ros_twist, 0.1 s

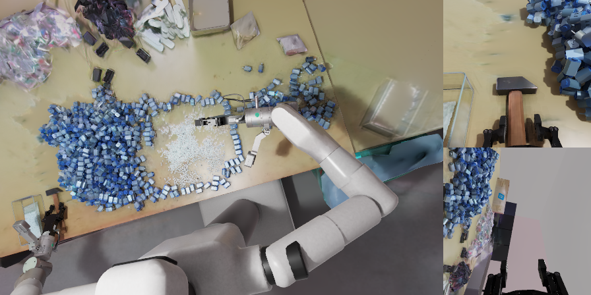R 397 -99 264, 24 97 0, -23 6 97, 45. L 295 692 26, 82 -1 -57, -2 -100 0, 41. Camera 221 -302 1116, 10 19 -98, -28 -94 -21

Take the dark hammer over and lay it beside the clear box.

right_twist: {linear: {x: 0.000, y: 0.000, z: 0.000}, angular: {x: 0.00, y: 0.00, z: 0.00}}
right_gripper: {position: 0.045}
left_twist: {linear: {x: -0.073, y: -0.009, z: 0.188}, angular: {x: 0.00, y: 0.00, z: 0.00}}
left_gripper: {position: 0.042}
